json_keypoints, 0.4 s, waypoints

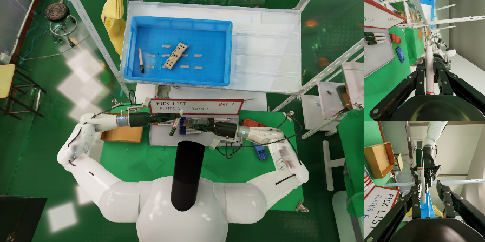R 346 -19 322, 15 99 0, 1 0 100, 33. L 387 22 306, 13 -99 -8, -9 -9 99, 16. Camera 32 10 1247, 33 -1 -94, 1 -100 1
{"right": {"points": [327.8, -137.3, 322.8, 346.1, -18.8, 295.6, 346.4, -18.7, 349.1]}, "left": {"points": [371.7, 141.0, 315.2, 385.6, 20.7, 324.2, 388.9, 23.9, 288.1]}}

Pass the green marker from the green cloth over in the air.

{"right": {"points": [329.8, -137.3, 324.0, 349.1, -18.9, 297.2, 349.1, -18.9, 350.9]}, "left": {"points": [378.5, 130.7, 325.1, 397.6, 12.2, 334.3, 397.6, 12.3, 314.3]}}
